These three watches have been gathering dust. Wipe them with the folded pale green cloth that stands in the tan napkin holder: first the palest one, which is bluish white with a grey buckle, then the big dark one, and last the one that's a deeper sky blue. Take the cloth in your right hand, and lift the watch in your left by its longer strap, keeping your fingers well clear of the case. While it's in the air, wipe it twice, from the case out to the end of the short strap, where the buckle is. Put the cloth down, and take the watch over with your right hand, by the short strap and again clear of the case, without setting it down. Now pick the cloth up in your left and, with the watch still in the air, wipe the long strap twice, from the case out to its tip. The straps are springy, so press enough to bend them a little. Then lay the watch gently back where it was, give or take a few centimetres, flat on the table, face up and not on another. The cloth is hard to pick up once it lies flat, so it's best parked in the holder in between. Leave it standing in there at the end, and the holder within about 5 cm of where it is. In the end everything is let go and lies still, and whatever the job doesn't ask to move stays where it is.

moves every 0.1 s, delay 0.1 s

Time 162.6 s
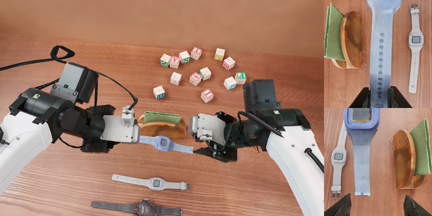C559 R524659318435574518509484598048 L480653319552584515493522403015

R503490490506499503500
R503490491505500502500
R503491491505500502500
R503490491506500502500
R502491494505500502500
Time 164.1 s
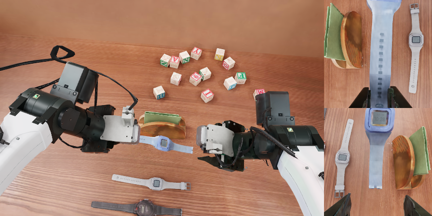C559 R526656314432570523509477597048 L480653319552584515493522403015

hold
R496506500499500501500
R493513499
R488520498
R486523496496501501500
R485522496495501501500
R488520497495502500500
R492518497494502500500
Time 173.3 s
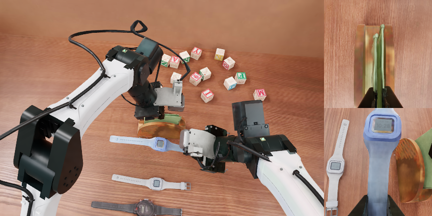C559 R518666316432569525511476596016 L503674345539592496496497400005

L498505497
L498505497
L500493500501500500496
L501481503504500499496
L501469503505500499496
L502457502507500498496
L503447504509500497496
L504440504511500496496
L503434503514500496496
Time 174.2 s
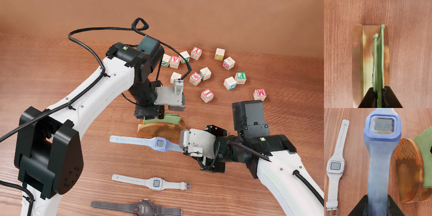C559 R518666316432569525511476597016 L503671344537593495496496400005

L502431501515500495496
L500430496514499495496
L497432493513497495496
L492435487508492493496
L487437481504487491496
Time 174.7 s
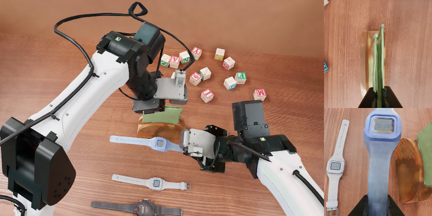C559 R518666316432569525511476597016 L502654341538592504498505400005

L483441474499483489496
L482446470496480487496
L483452471493479485496
L483456473492478484496
L487461477492478484496
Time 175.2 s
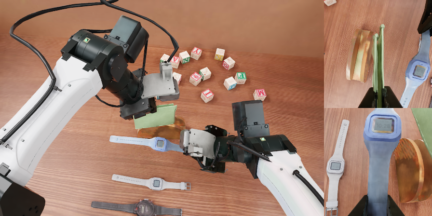C559 R518666316432569525511476597016 L497641331545589508518499402005

L490465479492478484496
L494471486495485487496
L495476487494485487496
L496479488493484486496
L495481486491481484496
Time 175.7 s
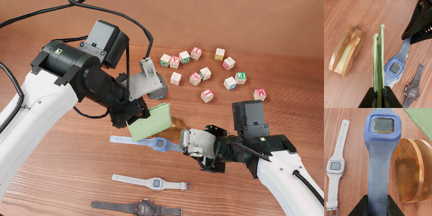C559 R518666316432569525511476597016 L494637325553584509540485409005

L496480487491480483496
L497480489493486487496
L497481490493486487496
L498483491493486487496
L497483491494487488496
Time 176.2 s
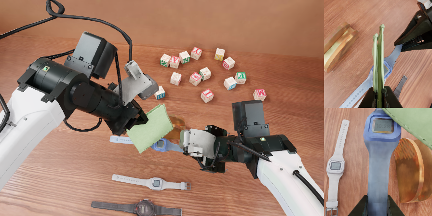C559 R518666316432569525511476597016 L493638322561578512555469422005

L497482491494487487496
L497483491494485486496
L496483491495487488496
L497482493497492491496
L498481496500496494496
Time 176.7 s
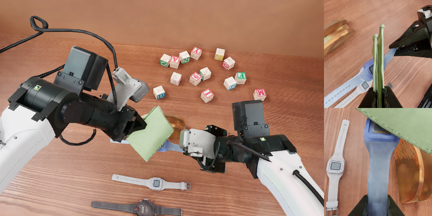C559 R518666316432569525511476597016 L492639319567573515563456436005

L498481498502498495496
L498482499503499496496
L498482499503499496496
L498483499504500496496
L499487499503500497496
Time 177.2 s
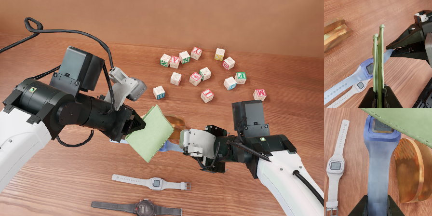C559 R518666316432569525511476597016 L492636318569571516563453439005

L500492500
L501496501
L501498502
L501498502
L501498502
L501498502
L500498502
L500498502
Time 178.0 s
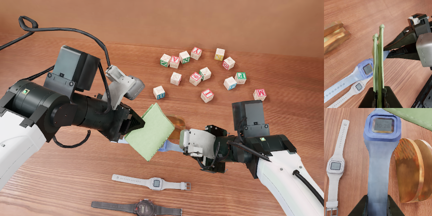C559 R518666316432569525511476597016 L492634318570569517562453438005

hold
hold
hold
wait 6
L501509502
L501517505
